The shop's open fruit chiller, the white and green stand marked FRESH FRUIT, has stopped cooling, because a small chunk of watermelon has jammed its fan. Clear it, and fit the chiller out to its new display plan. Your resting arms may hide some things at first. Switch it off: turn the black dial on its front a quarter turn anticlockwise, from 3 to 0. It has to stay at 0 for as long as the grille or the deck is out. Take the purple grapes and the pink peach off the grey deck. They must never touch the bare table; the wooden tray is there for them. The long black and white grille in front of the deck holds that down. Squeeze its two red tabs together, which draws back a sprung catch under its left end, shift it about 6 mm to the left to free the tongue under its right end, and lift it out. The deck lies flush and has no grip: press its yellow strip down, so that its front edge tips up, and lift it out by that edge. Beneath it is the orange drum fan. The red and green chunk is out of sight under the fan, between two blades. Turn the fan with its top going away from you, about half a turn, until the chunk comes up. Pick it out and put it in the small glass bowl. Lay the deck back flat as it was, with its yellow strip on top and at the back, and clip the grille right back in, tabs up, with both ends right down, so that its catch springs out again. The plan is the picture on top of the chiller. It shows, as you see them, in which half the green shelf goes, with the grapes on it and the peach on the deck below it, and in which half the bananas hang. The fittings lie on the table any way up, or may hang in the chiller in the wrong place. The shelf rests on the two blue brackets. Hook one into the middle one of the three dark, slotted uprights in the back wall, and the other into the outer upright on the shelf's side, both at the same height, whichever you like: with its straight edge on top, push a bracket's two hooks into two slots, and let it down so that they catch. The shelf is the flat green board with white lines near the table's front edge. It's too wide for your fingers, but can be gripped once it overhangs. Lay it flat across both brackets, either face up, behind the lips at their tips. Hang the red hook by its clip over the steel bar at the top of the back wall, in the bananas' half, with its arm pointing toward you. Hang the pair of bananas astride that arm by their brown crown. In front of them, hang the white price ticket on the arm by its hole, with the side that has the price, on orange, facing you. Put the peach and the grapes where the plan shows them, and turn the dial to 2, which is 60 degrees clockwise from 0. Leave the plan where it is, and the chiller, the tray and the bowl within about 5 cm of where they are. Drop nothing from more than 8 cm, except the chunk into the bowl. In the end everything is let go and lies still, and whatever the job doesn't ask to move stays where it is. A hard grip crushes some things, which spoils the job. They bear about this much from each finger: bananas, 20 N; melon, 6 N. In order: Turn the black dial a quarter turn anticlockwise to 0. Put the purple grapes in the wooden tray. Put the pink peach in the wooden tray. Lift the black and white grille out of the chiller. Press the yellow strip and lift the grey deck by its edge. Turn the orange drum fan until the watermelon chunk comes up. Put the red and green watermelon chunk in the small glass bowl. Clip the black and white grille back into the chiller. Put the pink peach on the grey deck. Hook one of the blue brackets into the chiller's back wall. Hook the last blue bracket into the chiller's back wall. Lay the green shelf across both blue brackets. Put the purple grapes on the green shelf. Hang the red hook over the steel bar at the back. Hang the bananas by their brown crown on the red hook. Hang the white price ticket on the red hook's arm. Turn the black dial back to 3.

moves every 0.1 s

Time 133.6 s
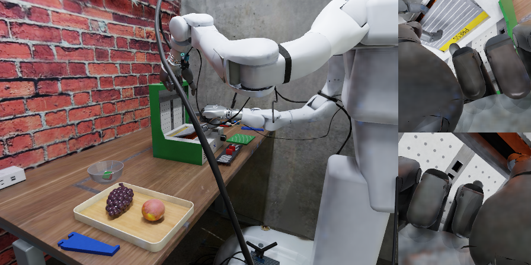C517 R495576521425564514560576474042e647554531 L489535490538591517416527546041e530506379

R506499501
R509502498
R511506497
R511506496
R511505496
